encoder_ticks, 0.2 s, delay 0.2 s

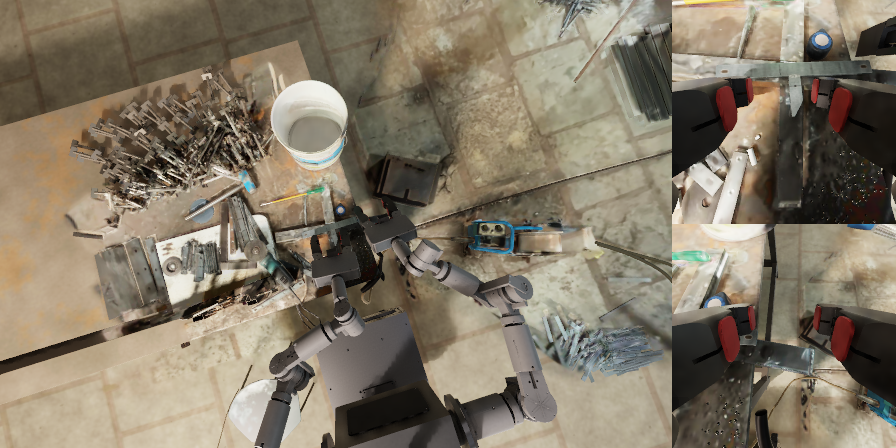R joints -18 79 24 -62 39 70 45, 731 -206 23, 61 3 -79, 4 -100 -1, 106. L joints -139 -115 164 -54 -7 79 -72, 658 11 10, 58 -7 -81, -12 -99 0, 106. Camera 576 4 1420, 9 -3 -100, -30 -96 0
1840,2951,2320,1346,2487,2848,2563,106,470,735,3913,1433,1971,2942,1231,106

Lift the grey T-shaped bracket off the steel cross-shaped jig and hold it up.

1841,2950,2318,1335,2486,2858,2571,106,470,735,3913,1433,1971,2942,1231,106
